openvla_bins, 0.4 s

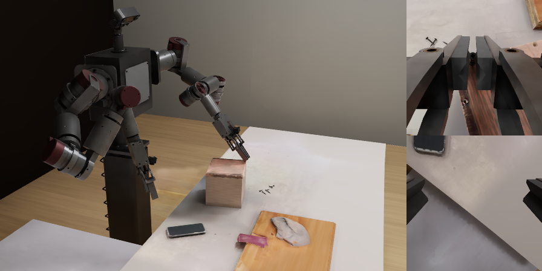R -172 203 1511, 27 93 23, 33 13 -93, 82. L 180 90 1915, 56 83 1, -44 31 -84, 6. Camera 912, 0 -94 -34

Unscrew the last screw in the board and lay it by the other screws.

128 128 128 128 128 128 254 129 121 125 129 101 117 0
